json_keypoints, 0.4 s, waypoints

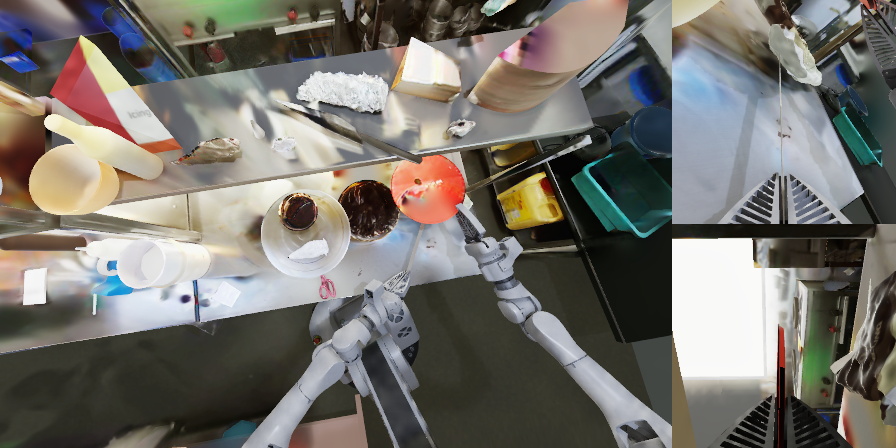R 417 -499 197, 100 -6 -5, -5 0 -100, 6. L 297 -271 73, 14 -87 -47, -52 -47 71, 3. Camera 483 -86 920, 12 -6 -99, -50 -87 -1
{"right": {"points": [297.4, -492.0, 202.9, 417.7, -498.8, 210.7, 416.5, -498.8, 184.3]}, "left": {"points": [280.0, -165.9, 128.7, 291.4, -275.9, 80.7, 303.2, -265.3, 64.6]}}

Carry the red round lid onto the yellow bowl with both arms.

{"right": {"points": [248.6, -500.9, 203.0, 368.8, -506.7, 207.6, 367.9, -506.7, 187.6]}, "left": {"points": [294.1, -149.7, 131.9, 290.9, -256.2, 75.8, 305.1, -248.6, 64.0]}}
